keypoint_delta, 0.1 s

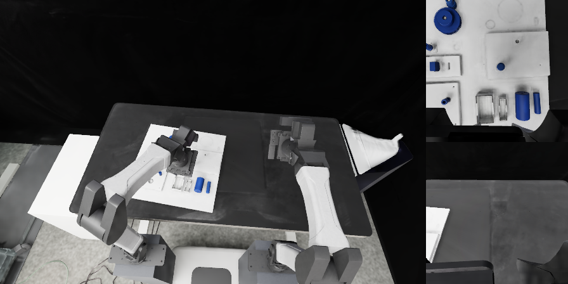R 268 706 437, 3 69 72, 100 1 -4, 72. L -97 810 395, 10 95 31, 97 -3 -23, 48. Camera 913, 2 83 56, 100 -3 0

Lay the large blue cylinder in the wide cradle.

R500500500500500500500500500 L534498495485506490492503482
